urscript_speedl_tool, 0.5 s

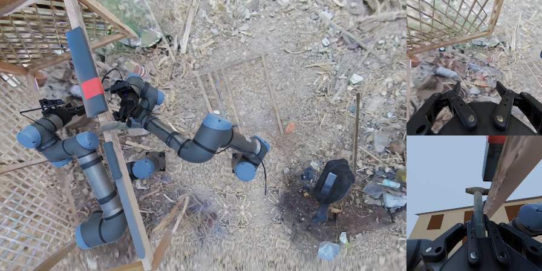R -399 735 -24, 19 -69 -70, -96 0 -27, 26. L -731 910 72, -1 88 48, 100 1 1, 88. Camera 1341, -12 99 -8, 99 12 0

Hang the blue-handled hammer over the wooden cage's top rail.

speedl(in_tool([-0.006, 0.005, -0.006, 0.00, 0.00, 0.00]), a=5) # right
rq_move(254) # right
speedl(in_tool([0.000, 0.000, 0.000, 0.00, 0.00, 0.00]), a=5) # left
rq_move(0) # left
